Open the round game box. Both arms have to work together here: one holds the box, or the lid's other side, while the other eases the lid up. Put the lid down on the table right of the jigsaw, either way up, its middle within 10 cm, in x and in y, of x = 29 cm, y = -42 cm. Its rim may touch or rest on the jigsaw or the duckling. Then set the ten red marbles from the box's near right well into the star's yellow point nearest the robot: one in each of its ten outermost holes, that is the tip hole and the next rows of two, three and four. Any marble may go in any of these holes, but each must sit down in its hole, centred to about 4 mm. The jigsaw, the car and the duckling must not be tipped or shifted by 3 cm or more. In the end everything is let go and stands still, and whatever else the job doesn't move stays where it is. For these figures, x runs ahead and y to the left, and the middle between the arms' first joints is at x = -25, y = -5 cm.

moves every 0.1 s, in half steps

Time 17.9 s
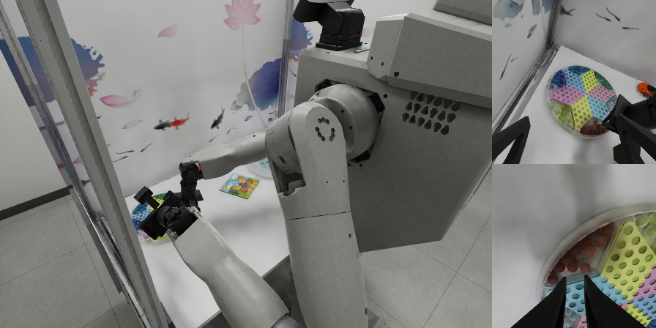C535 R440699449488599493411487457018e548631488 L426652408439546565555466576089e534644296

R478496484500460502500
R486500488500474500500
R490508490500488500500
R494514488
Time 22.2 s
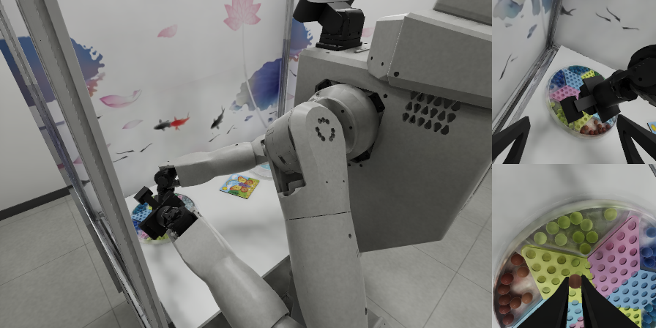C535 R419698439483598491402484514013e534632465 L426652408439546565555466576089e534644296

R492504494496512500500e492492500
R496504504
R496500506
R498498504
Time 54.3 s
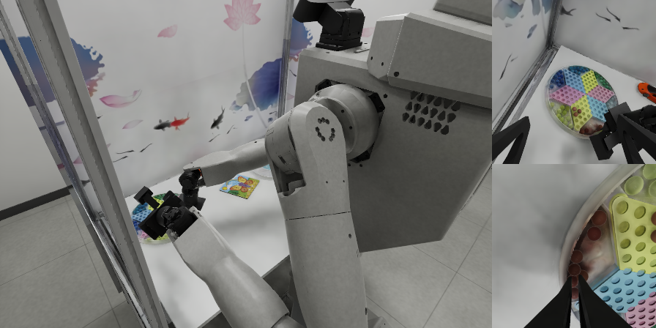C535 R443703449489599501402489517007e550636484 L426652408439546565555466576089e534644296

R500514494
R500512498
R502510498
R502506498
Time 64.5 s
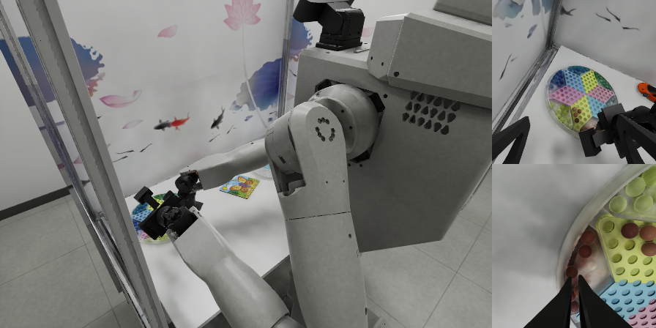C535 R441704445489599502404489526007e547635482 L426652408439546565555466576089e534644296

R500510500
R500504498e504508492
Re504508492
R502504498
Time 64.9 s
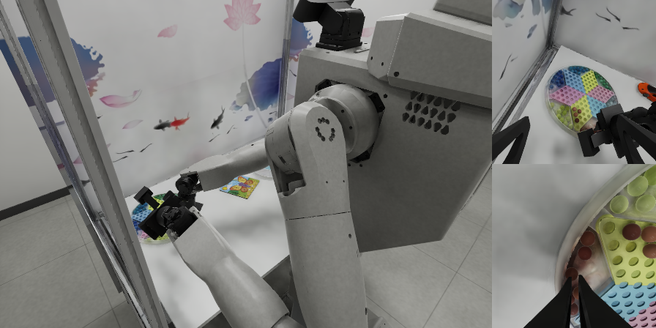C535 R440705445489599502404488526007e547636481 L426652408439546565555466576089e534644296

R502504500
hold
hold
R504502504
R508502508500504498500
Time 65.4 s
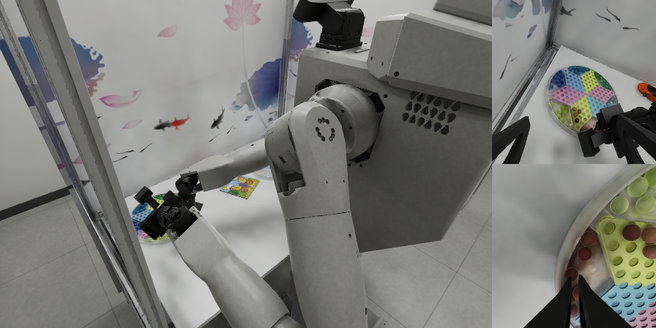C535 R440705445489599502404489525007e547636480 L426652408439546565555466576089e534644296

R504504500500502500500
R496508492
R490506494
R488504504
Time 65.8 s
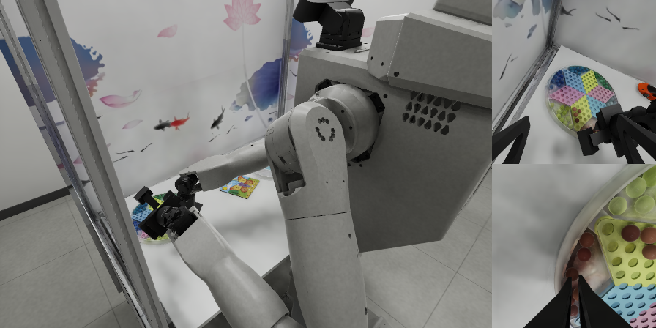C535 R440705444489599502404489526007e547636480 L426652408439546565555466576089e534644296

R488506508
R488504508
R490502506
R494502508
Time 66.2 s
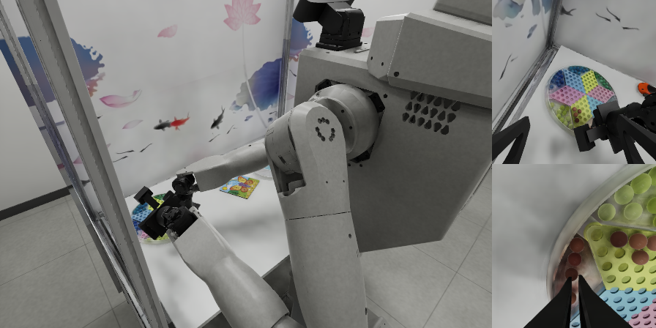C535 R438705444489599502404489526007e545636478 L426652408439546565555466576089e534644296

R498494506
R500484506
R498470504500500500512
R496460504500500500512
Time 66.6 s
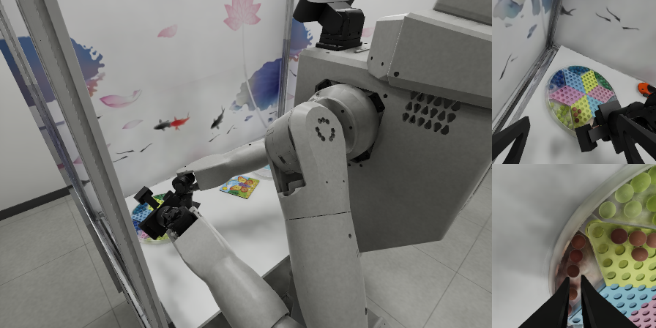C535 R438703444490599501404490525015e545635479 L426652408439546565555466576089e534644296

R492474500500500502507
R492498498
R496510496
R500510496
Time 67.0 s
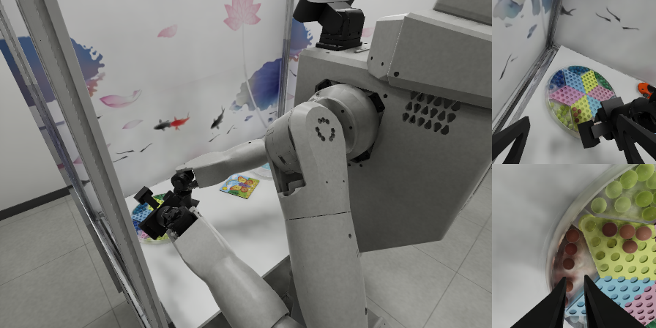C535 R437702445490599502404489526018e545635480 L426652408439546565555466576089e534644296

R500504498
Re502506492
Re502506492
hold
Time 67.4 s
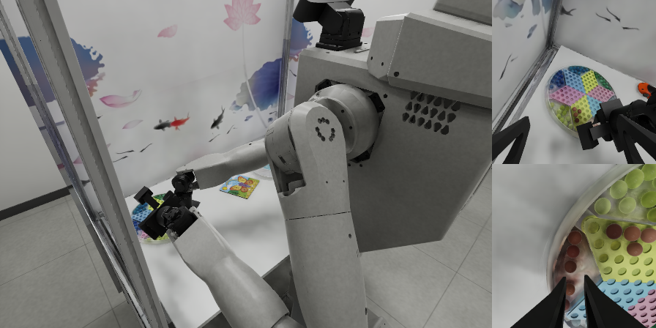C535 R438703445489599502404489526018e545636479 L426652408439546565555466576089e534644296

hold
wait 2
R500506498
R502516494502498500500
R502520494
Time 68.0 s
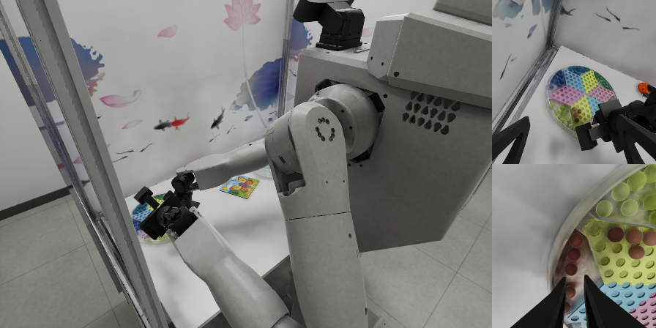C535 R438703444489599502404489526018e545636478 L426652408439546565555466576089e534644296

R502518494
R502516496
R502516500
R502510502
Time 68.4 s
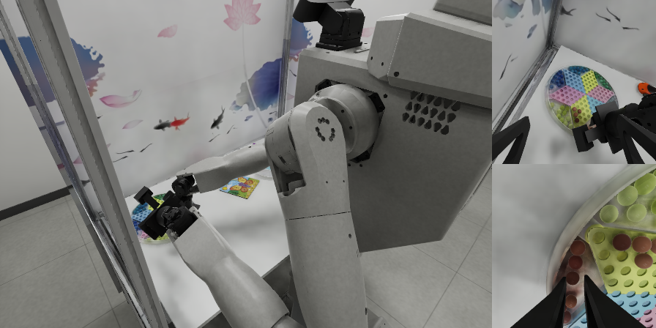C535 R438706444489599502404489525018e545637477 L426652408439546565555466576089e534644296

R500506502
R500504502500500500492
R500504502500500500492
R504502506500502500495
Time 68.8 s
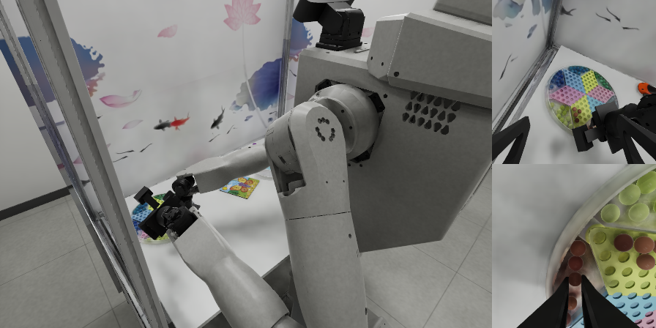C535 R438707444490599502404489525013e545637477 L426652408439546565555466576089e534644296

R506500512
R506492510
R502482504
R500476506
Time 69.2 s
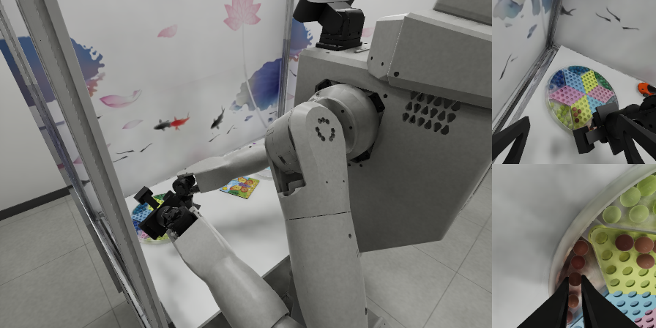C535 R438705443490599501404489525013e545637477 L426652408439546565555466576089e534644296

R498470506
R488462500
R478458496498498502500
R464464490494492504500
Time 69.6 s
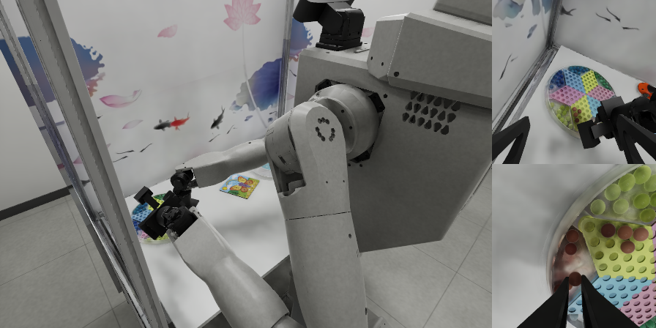C535 R436700444489599501404489524013e544634479 L426652408439546565555466576089e534644296

R456470484492490504500
R456486478494490502500
R458498480494492502500
R468506488494494502500
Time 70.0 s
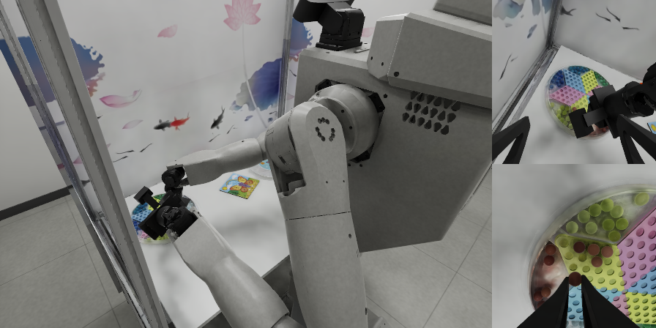C535 R428697441488599496402489518013e538632474 L426652408439546565555466576089e534644296

R476510494496496502500
R488512496
R494510498
R498504498
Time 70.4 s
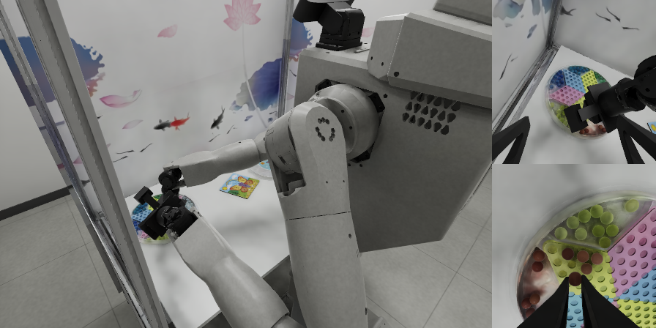C535 R426699440487599495402488517013e536631472 L426652408439546565555466576089e534644296

hold
hold
hold
R500508498
R502514496498500498500
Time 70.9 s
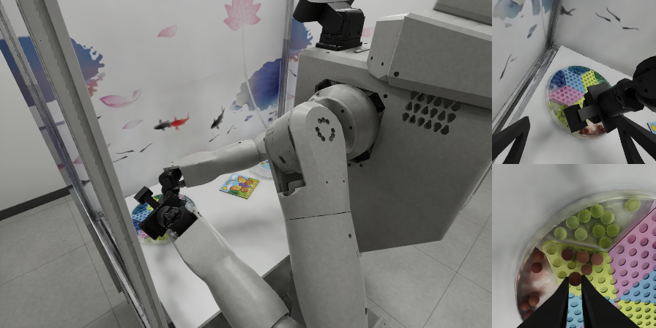C535 R426700440487599494402488517013e536632471 L426652408439546565555466576089e534644296

R504518496
R502516498
R498512500
R498508504
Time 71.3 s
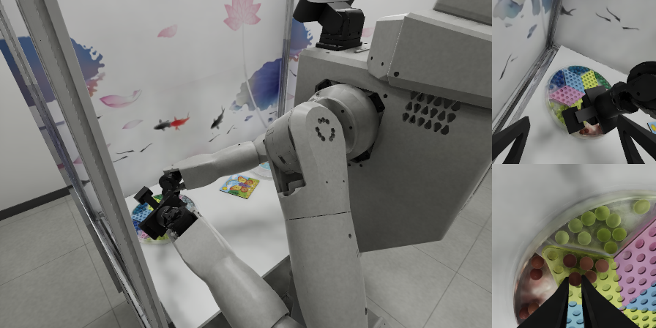C535 R426702440488599494402489517013e536632470 L426652408439546565555466576089e534644296

R498506502
R500504502
R500502500500500502504e498494508
hold
